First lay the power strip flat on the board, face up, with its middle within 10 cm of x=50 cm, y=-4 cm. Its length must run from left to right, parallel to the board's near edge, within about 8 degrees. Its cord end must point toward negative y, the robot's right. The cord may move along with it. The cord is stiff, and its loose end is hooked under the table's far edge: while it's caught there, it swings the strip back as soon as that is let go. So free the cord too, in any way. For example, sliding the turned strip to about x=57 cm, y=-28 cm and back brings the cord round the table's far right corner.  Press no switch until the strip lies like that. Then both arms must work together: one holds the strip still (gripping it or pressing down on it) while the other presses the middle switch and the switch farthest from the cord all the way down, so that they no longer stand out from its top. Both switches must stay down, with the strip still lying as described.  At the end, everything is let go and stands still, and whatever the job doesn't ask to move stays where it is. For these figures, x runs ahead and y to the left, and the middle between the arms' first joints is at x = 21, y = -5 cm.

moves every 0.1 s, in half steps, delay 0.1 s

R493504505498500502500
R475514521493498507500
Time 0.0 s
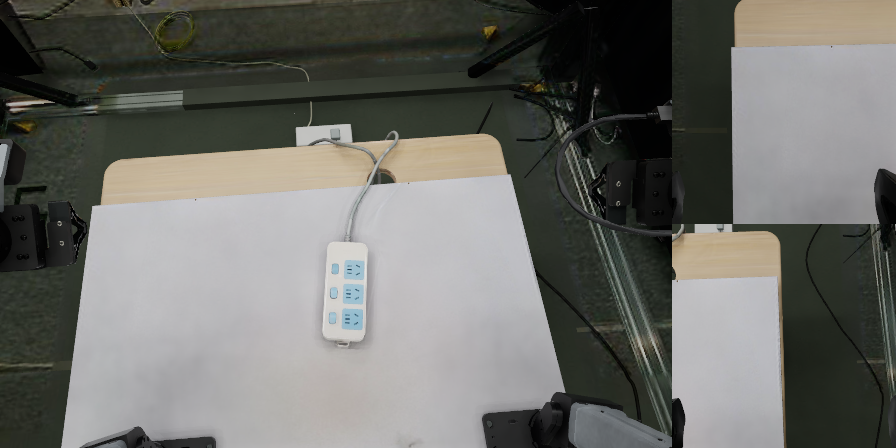C568 R589629314497587548600500507098 L412632300496589545600500507098

R446530541484498514500
R409548560473496520500
R371564569464498525500
R340582560456502526500
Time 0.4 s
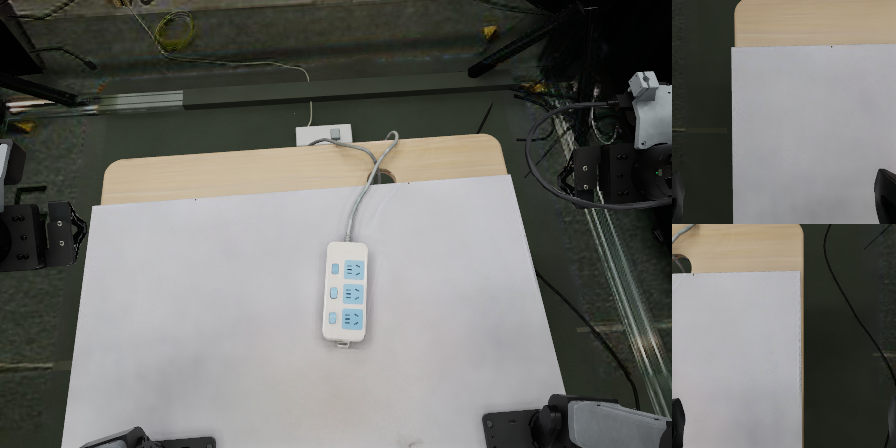C568 R580635321490592538599506511098 L412632300496589545600500507098

R312600542448506523500
R294614517441510518500
R286624488438514507500
R290630456440516498500
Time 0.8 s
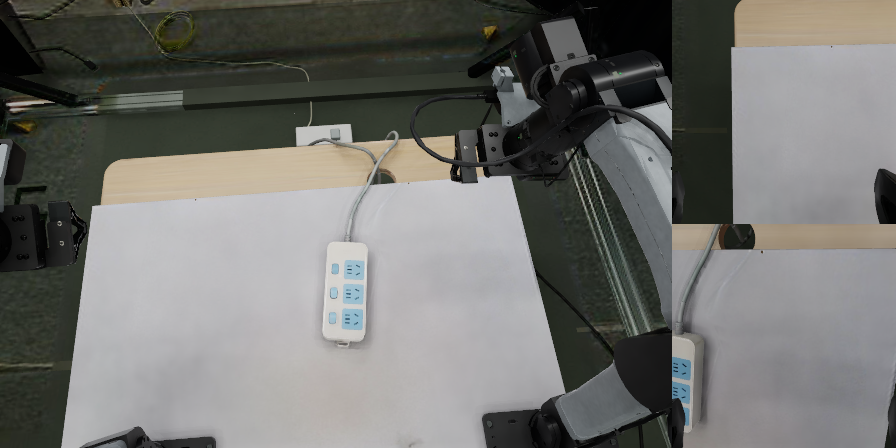C568 R548654330481598512598517512098 L412632300496589545600500507098

R306628426443518488500
R333620410448520483500
R368604407457520478500
R409580416467518479500
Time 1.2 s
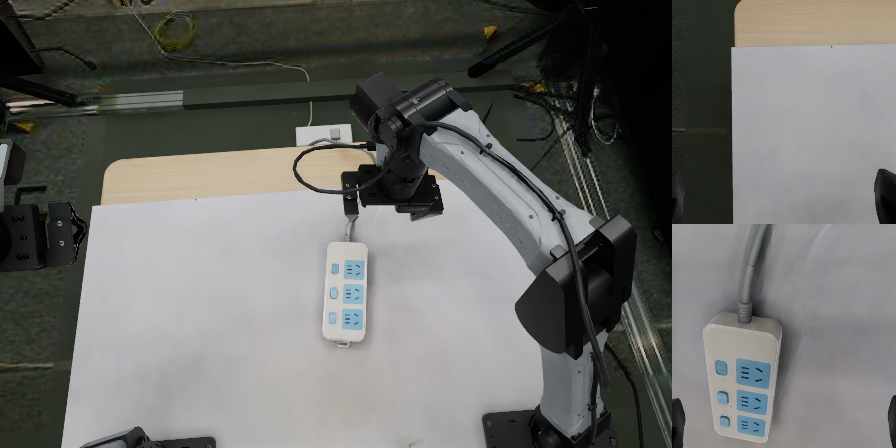C568 R517674322486598488599515508098 L412632300496589545600500507098

R450550436476516482500
R483518461484514488500
R500500484489512492500
R509496491491508493500
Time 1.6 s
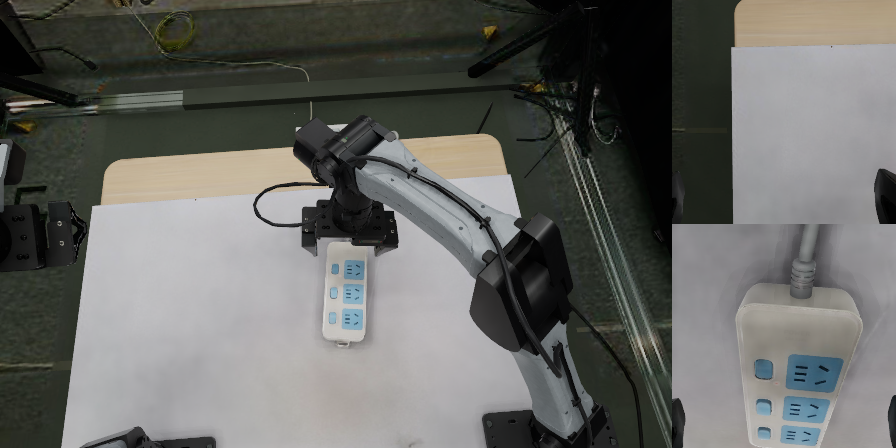C568 R503686312492597477600508502098 L412632300496589545600500507098

R512500488491506493500
R514504486489504492500
R514504486489502492500
R514504486489502492500
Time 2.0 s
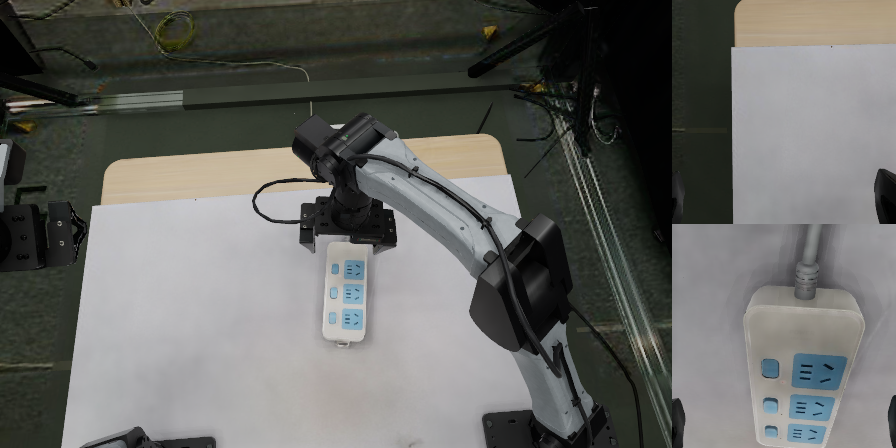C568 R503685312492597478600509500098 L412632300496589545600500507098

R514504486489502492500
R514504486491502493500
R514504486491502493500
R514504488491502493500
R514504488491502493500
R514504486491502493500
R514504486491502493500
R517530482483504490500
R518556476477504489500
R518574476474506486500
R518582476474504486500
R515572482480504487500
R512564484483504490500
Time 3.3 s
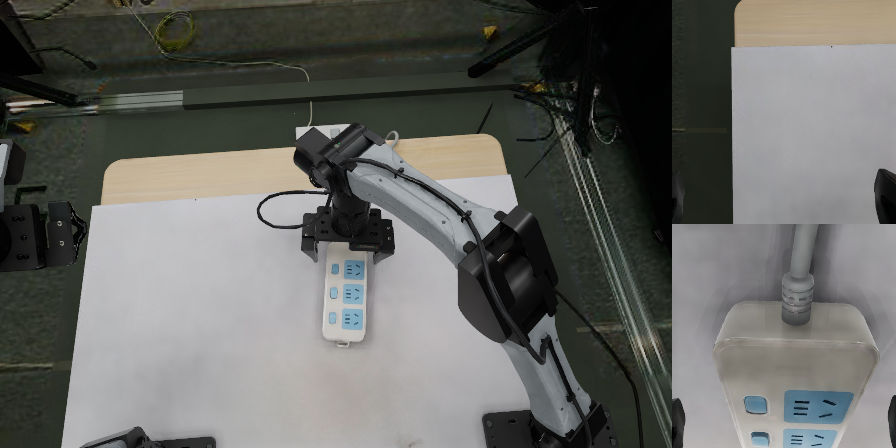C568 R504695310495595470600504498098 L412632300496589545600500507098

R512542486485502490460
R512526486487502492460
R514514486489502492460
R512510486491502495460
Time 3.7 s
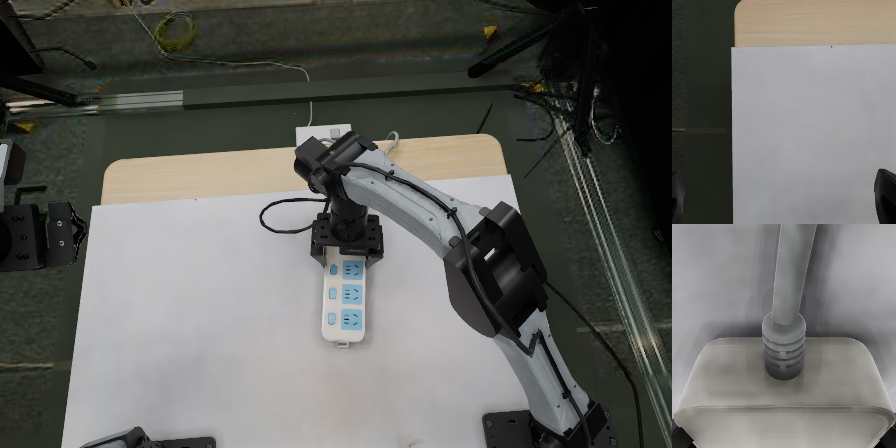C568 R504700310497594467600502498070 L412632300496589545600500507098

R512510486491502493460
R512510486491502493460
R527490492491512495490
R543470498491522495490
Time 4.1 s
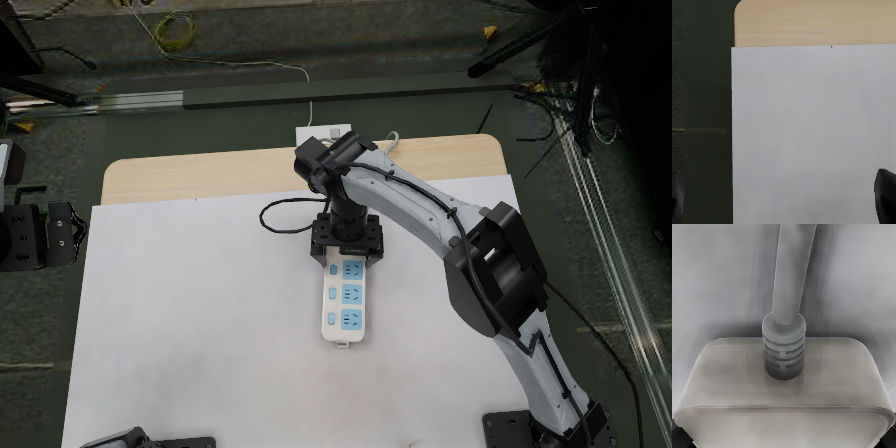C568 R504700310497594467600502497070 L412632300496589545600500507098

R564470505491538495490
R579468511491550495490
R583468512492556497490
R577470513492558497490
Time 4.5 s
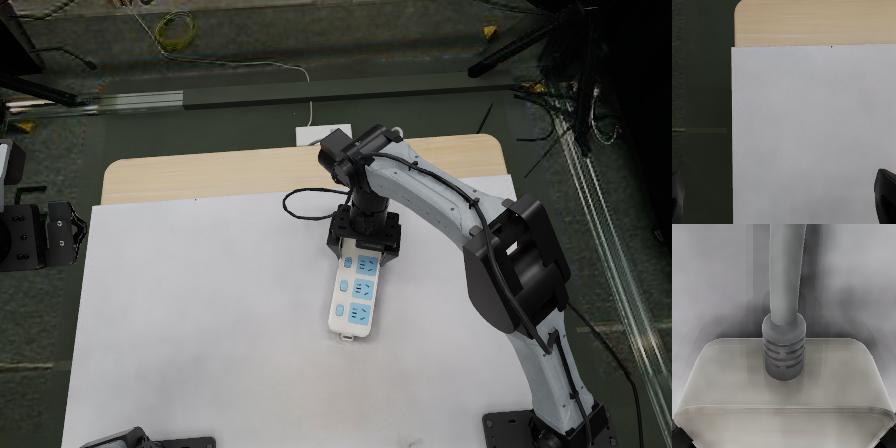C568 R512700313493594467598501480070 L412632300496589545600500507098

R569470510494558501490
R565470511493558503490
R565470509493558503490 L517512521499500494460
R563472511495558503490 L533522541497502490460
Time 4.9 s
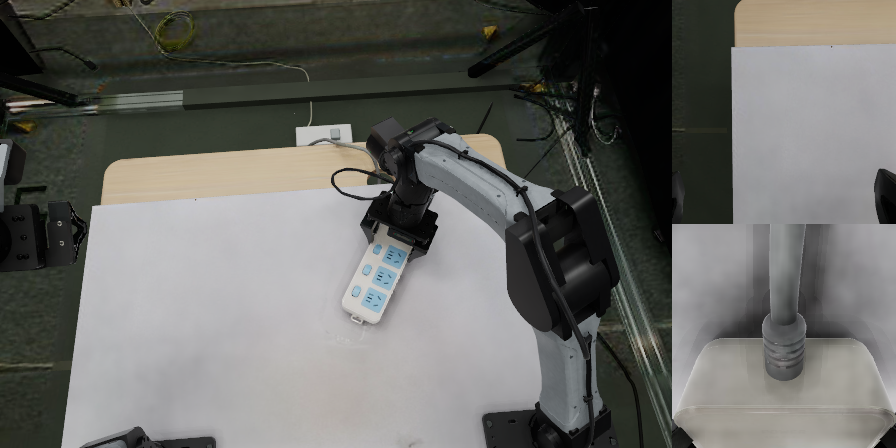C568 R525699318485594470588499453070 L412632300496589545600500507089

R553472508495552503490 L548534557498502484460
R544472504495546505490 L557540567497500481460
R538472503495542505490 L561540567499498478460
R525474495493530505490 L547524551501498482470
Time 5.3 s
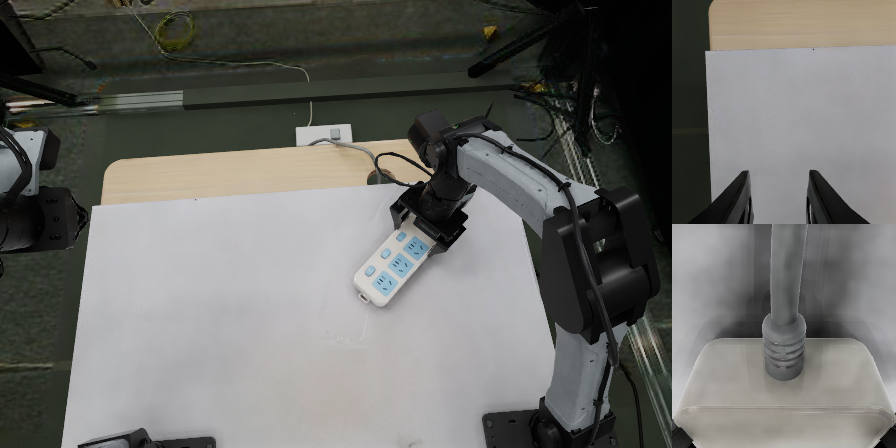C568 R535699322478594476574500432070 L419637308502591542600495505022

R527474496493530505490 L550526545501498482485
R529474496493532505490 L558528547499498480500
R539474497493536505490 L572536551497500477500
R531472496495530505490 L557532542497498481500
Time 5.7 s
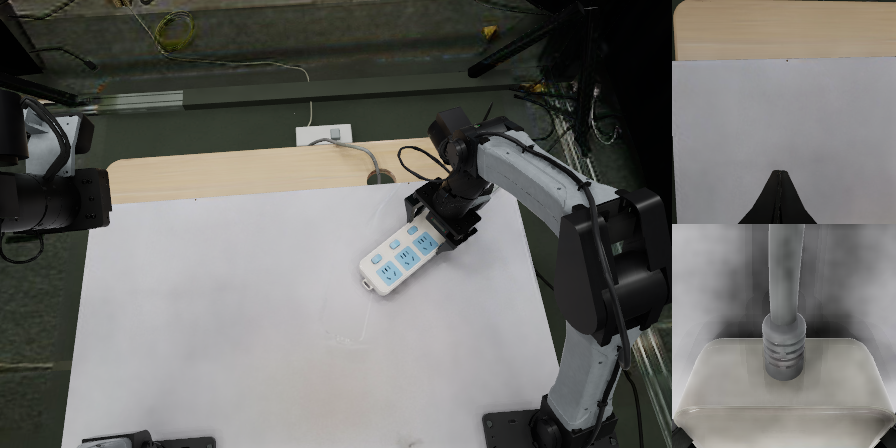C568 R540699324474594479563500422070 L426642315509591541599488505000

R531474498495530505490 L557534536497498481500
R529476496495532505490 L564532535497498481500
R536476499493536505490 L577538539495500479500
R531476496493530505490 L562532531494500483500
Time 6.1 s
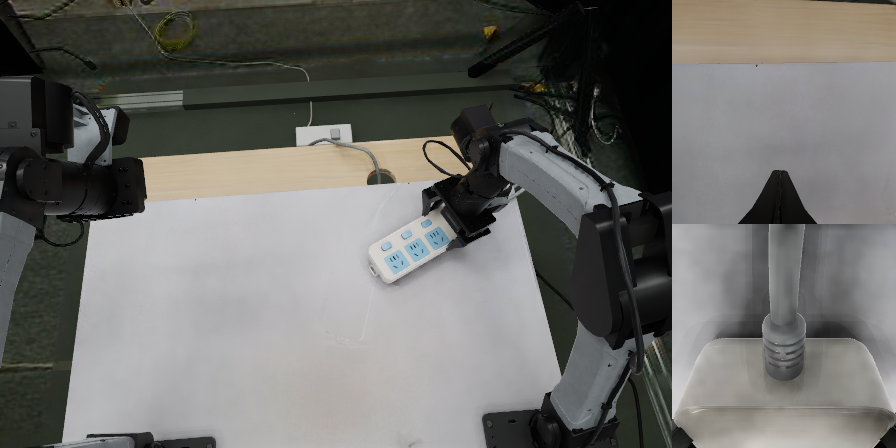C568 R545699326471594483553501415070 L434646319515591539598482505000

R531476498495530505490 L563536527494498483500
R531478496495530505490 L567536524492498483500
R537478497493536505490 L583542526491498480500
R529478496493530503490 L566536521492498485500
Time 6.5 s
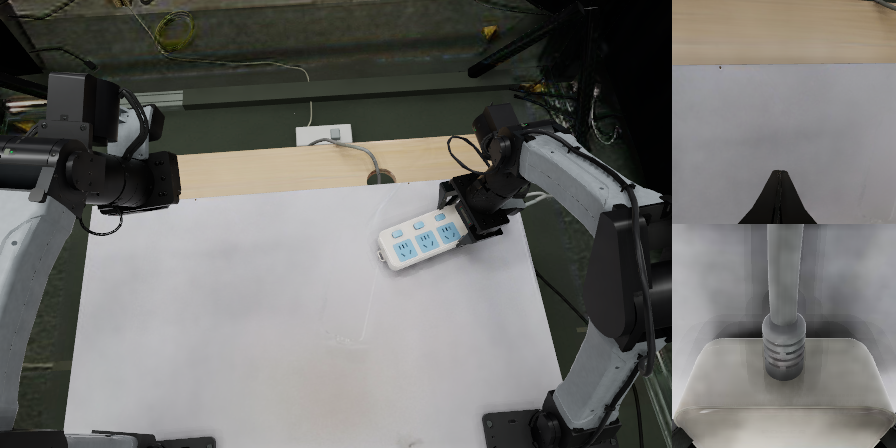C568 R551699328468594488538501407070 L445653324522591535597475505000

R527480496495530503490 L566538517492498485500
R523480493495532503490 L569538514492498485500
R527480494493536505490 L583544514490500482500
R521480493493530505490 L567540510490500486500
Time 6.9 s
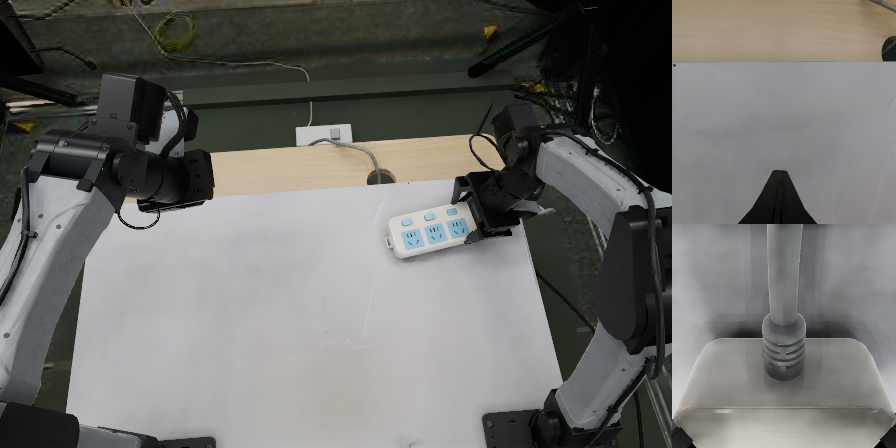C568 R556699330467594493524501403070 L455658327527591532595470506000

R488482484495522505490 L566542505488498486500
R454484471495516505490 L570540504488498486500
R434482464495514505490 L583546500486498486500
R440480469495510505490 L567542497488500488500
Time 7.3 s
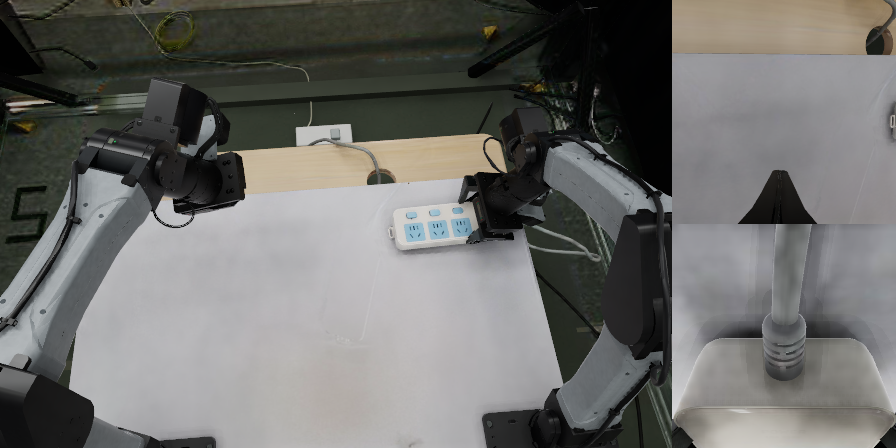C568 R556700330466594496513500401070 L465664328531591528594466507000

R433480472497508506490 L566542493488498488500
R427480473499508506490 L566542491488498488500
R414482468499506506490 L578548489486498488500
R424480469499504506490 L568544487486500488500
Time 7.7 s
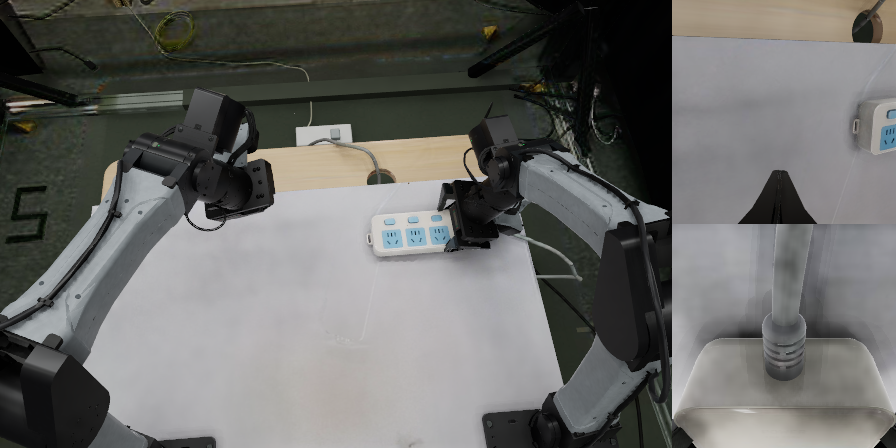C568 R546700326467594496511500401070 L475670327535591523592462508000

R425482471499506506490 L565546483485498490500
R433484472497508506490 L561544480485498490500
R435484475497508504490 L564542479485498490500
R439486473497506504490 L559542480485500492500
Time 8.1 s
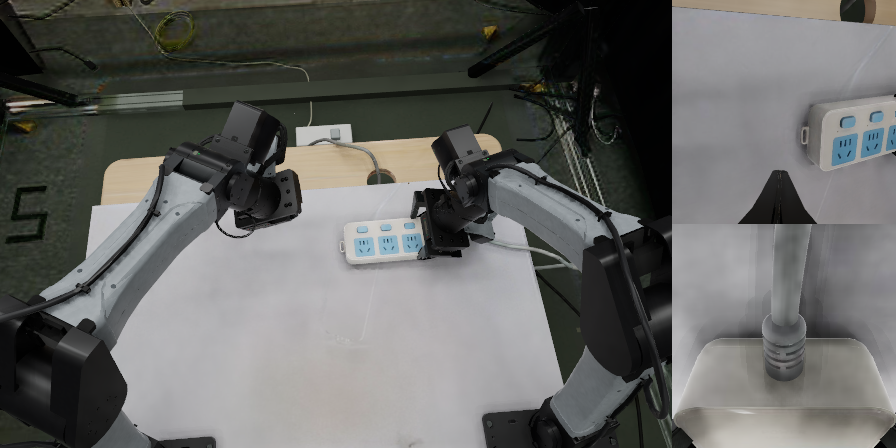C568 R534700322466594497511500401070 L485676325538591518591460510000

R457486478497504504490 L543534484487498494500
R470492486 L534528487489498494500
R477496489 L530522486491498495500
R478500487498504500490 L530522486491500495500
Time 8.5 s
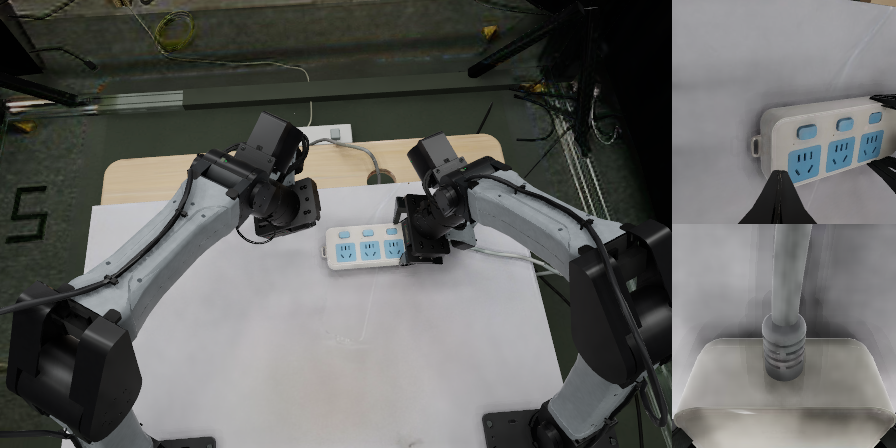C568 R527700320465594497510500401070 L491680323540590514590458512000

R478502485 L529524484490500497500
R480504483 L525526483490500497500
R484506486 L522524485490500497500
R486510486 L522524485490500497500
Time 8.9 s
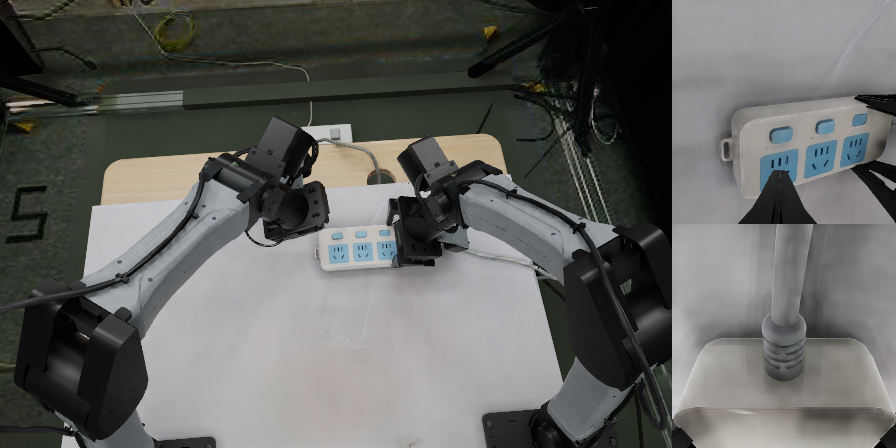C568 R524700319466594498509501400070 L494682322541590513589457513000

R486512484 L522522485490500497500
R486510484 L518520486492502499500
R486510484 L512516488492502499500
R486510484 L508514489494502499500
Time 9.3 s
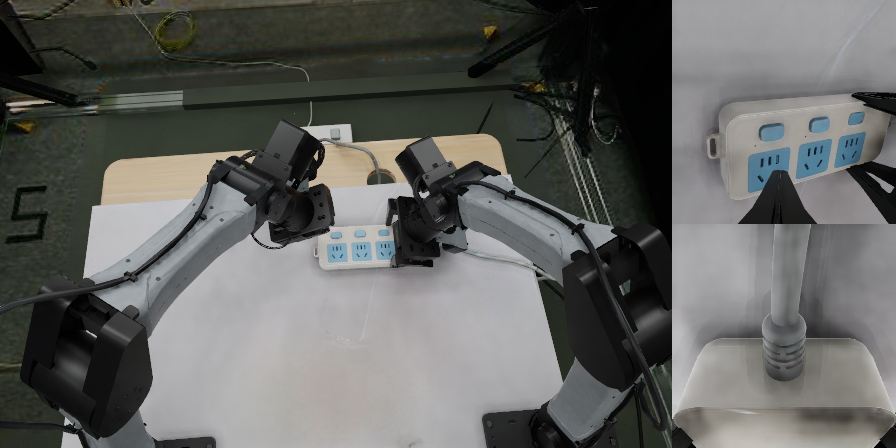C568 R524700319466594498507501400070 L496683322542590512589457513000

R486510484 L507512491494500499500
R486510484 L507512491494500499500
R488510484 L508512489494500499500
R488510484 L506512489494502499500
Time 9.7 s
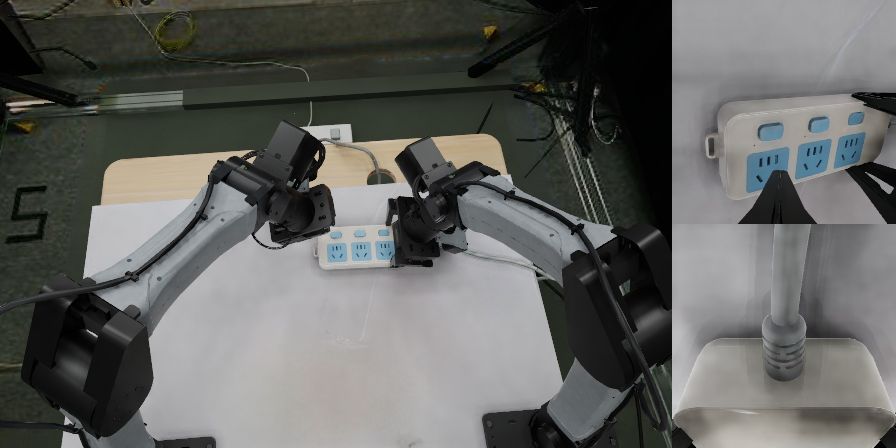C568 R524700319466594499507501400070 L496683322542590512589457514000

R488510484 L506512489494502499500
R488510484 L506514489494502499500
R488510484 L506512489494502499500
R488510484 L506512489492502499500
R488510484 L506512489492502499500
R488510484 L506512489494502499500
R495506493498498500490 L516530490490504501500
R502502500500500500490 L525548491488506502500
R506502501 L525546491488506502500
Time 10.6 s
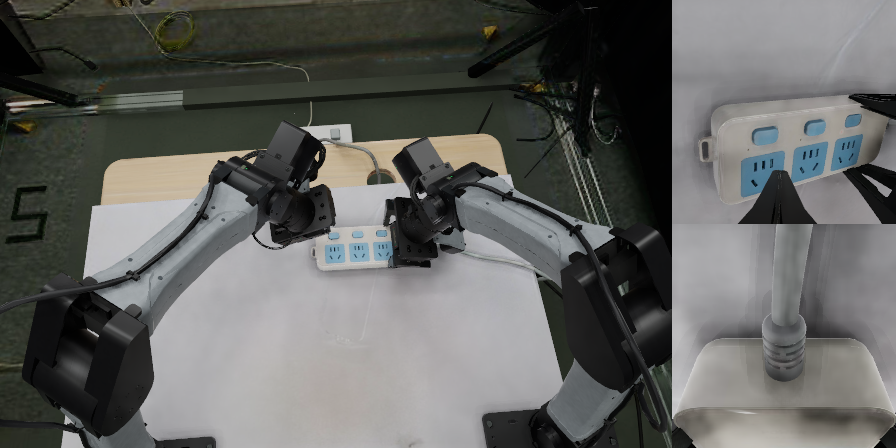C568 R523700319466594499508502400070 L496685322542590511589457514000

R506502501 L523538495490504503500
R506502501 L516526500492502501500
R506502501 L514522504494502499500
R506502501 L512528500492502501500
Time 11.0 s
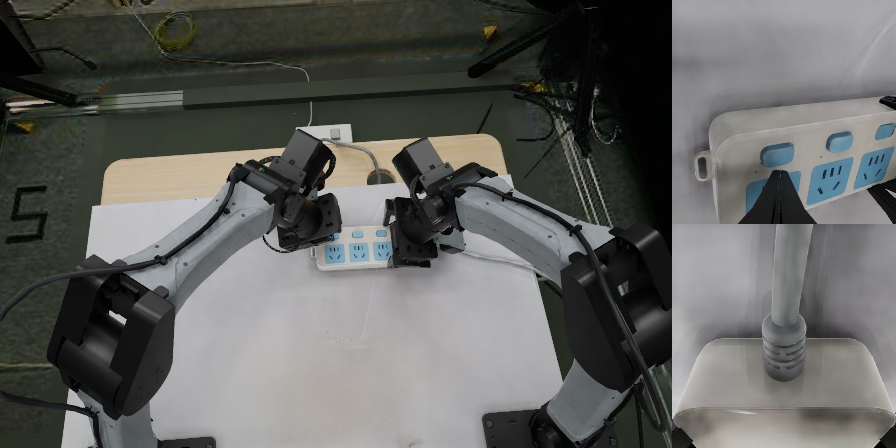C568 R523700319466594499508502400070 L498692321539592505591460515000

R506502501 L510528497492502501500
R504502499 L510518497494500499500
L510520497492500501500
L509526495492502501500
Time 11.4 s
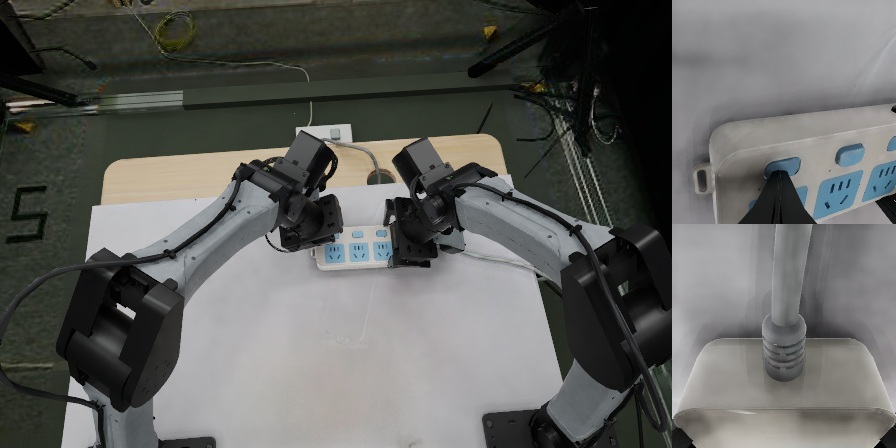C568 R523700319466594499508502400070 L498695321538592504591461515000

L509530495490502503500
L505536491490502503500
L505538491487500504500
L502538486489500505500
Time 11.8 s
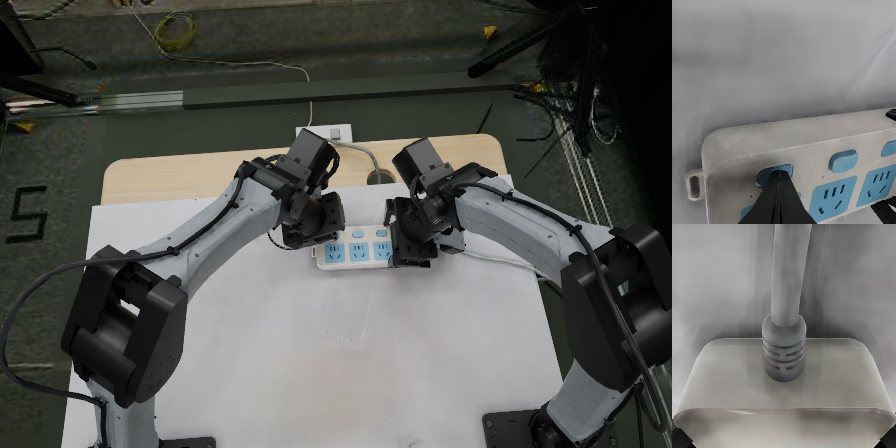C568 R523700319466594499507501400070 L499695322539592504591461515000

L500538486489500505500
L498538486489500505500
L498538486489500505500
L498538486489500505500
L498538484489500507500
L498538484489500507500
L498536486489500507500
L498536486489502507500
L498536486489502507500
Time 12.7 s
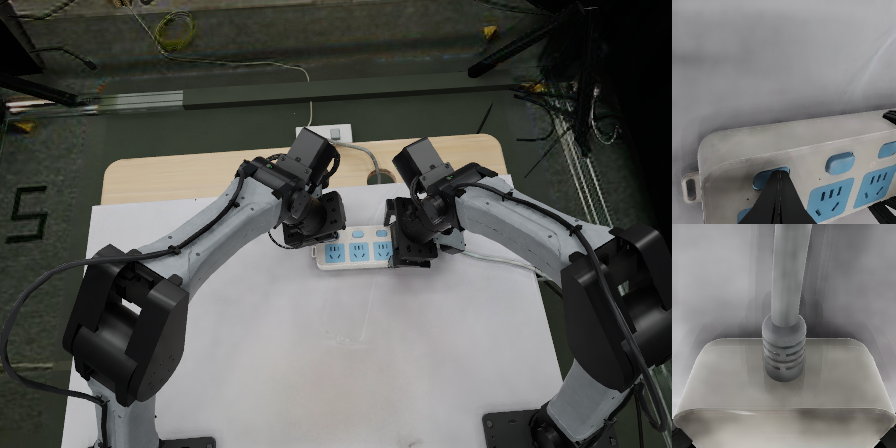C568 R523700319466594499507501400070 L500695323540592504590460515000

L496534483489500507500
L496536483489500507500
L496536483489500507500
L496506483495502503500
L496476483502502498500
L506462483505504497500
L514448484509504495500
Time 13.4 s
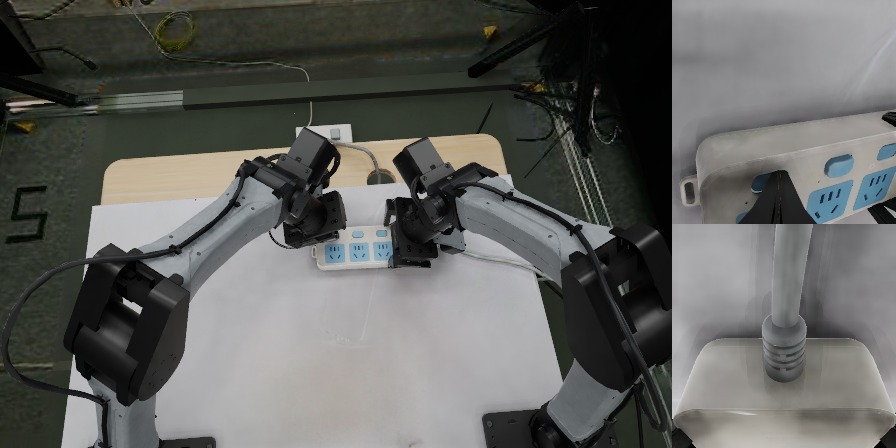C568 R523700319465594499508501400070 L500695323540592504590460515000

L540454488509510495500
L556458492509512493500
R504502501 L549462499509510495500
R504502503 L536484505505506497500
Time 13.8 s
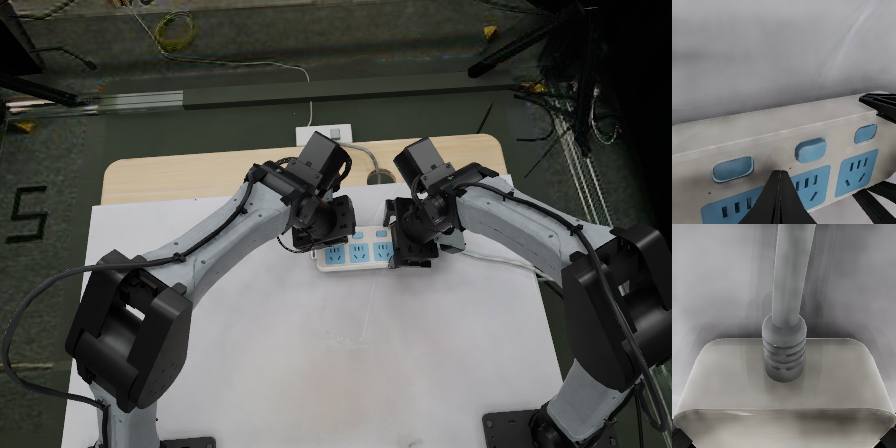C568 R523700319465594498509502400070 L505692321542591505590458510000

R504502503 L520512505498502502500
R504502501 L512522502495502503500
R504502501 L510522499493502503500
R504502501 L510512501
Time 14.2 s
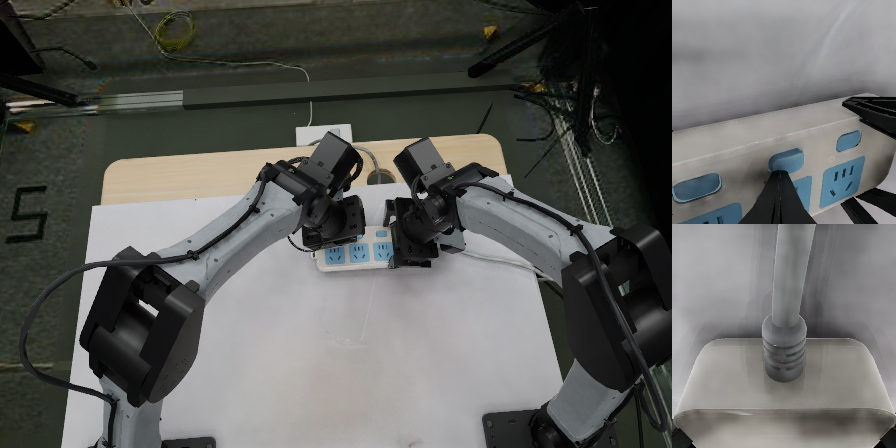C568 R523700319465594498509502400070 L508694321542591503591458508000

R504502503 L508512501496500501500
R504502503 L506512499
R504502503 L507518497495502503500
L505524495493502505500
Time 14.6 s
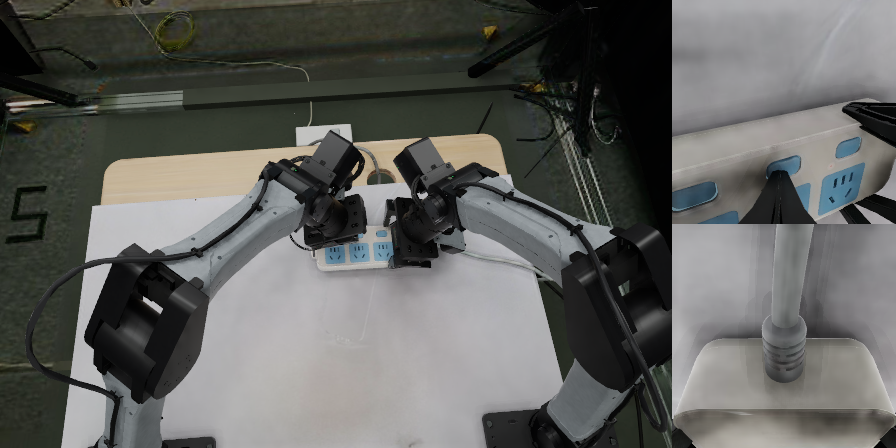C568 R523700319465594498508501400070 L508695322542591503590458508000

L505530495493502505500
L501536492491500507500
L499536490491500507500
L497536490491500507500
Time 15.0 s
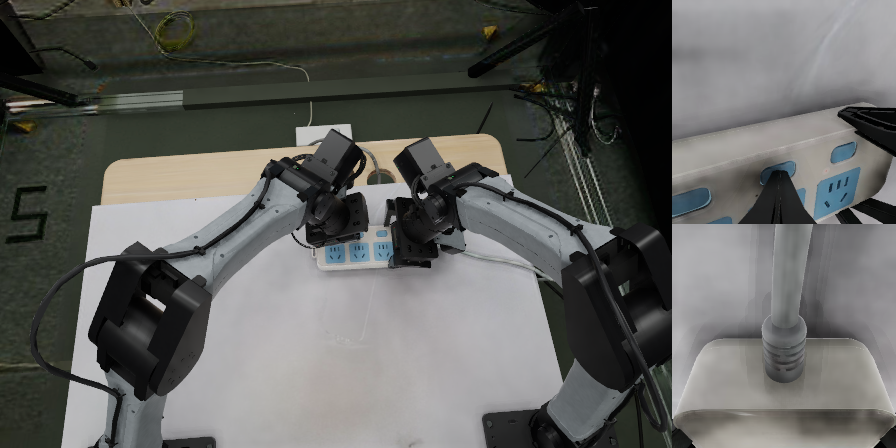C568 R523700319465594498508501400070 L509695323542591503590458508000

L498536488491500507500
L496536487491500509500
L496536487491500509500
L496536487491500509500
L496536487493500509500
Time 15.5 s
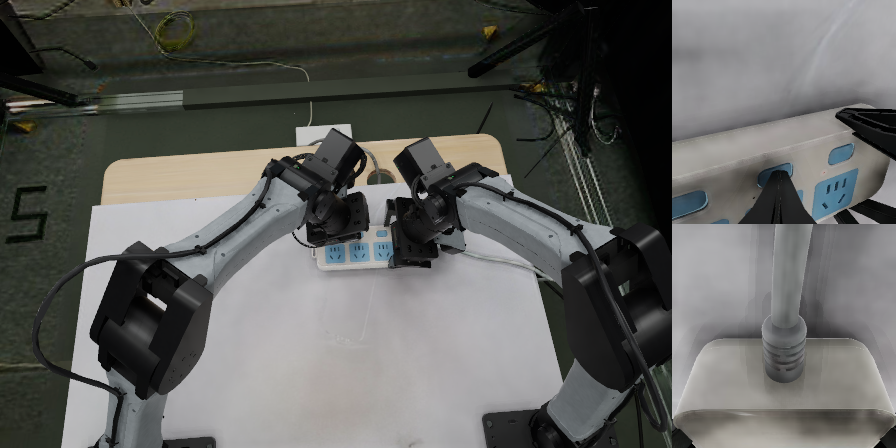C568 R523700319465594498507501400070 L510695323543590503590457508000

L496536487493500509500
L496536487493502507500
L496536485491502507500
L496536485491502507500
L494536485491500507500
L494536485493500509500
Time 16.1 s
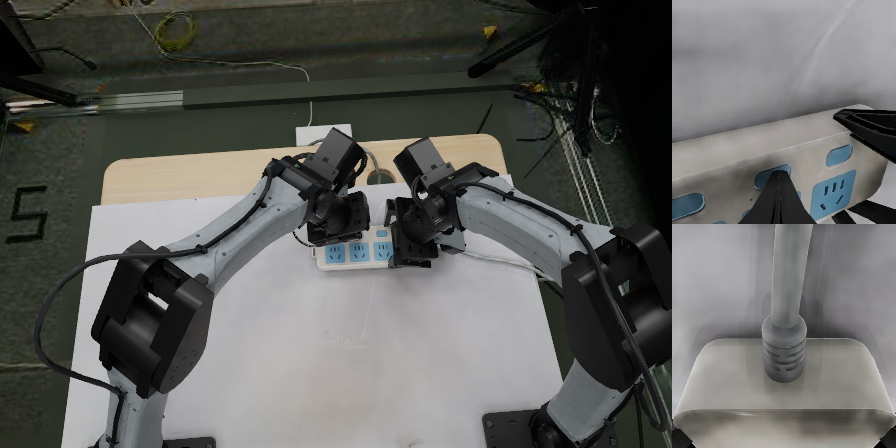C568 R523700319465594498507501400070 L510695323543590503590457508000

L494536485493500509500
R500494500 L492516485495500505500
R502490500 L490498484497500504500
R502486500500500500528 L482470487504498501500
R500482502500500500528 L471444490508496497500
R500482502502500500525 L471438490508496497500
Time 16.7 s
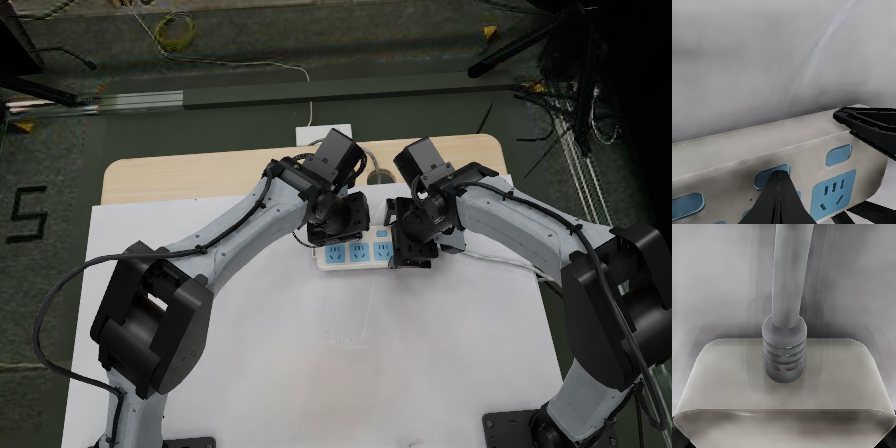C568 R523700319465594498508501400073 L510695323543590503590457508000

R498476502 L455422502511490495540
R498472500 L443408516515486492540
R498470500 L439410520515484492540
R506446503507506505500 L428404524518482490540
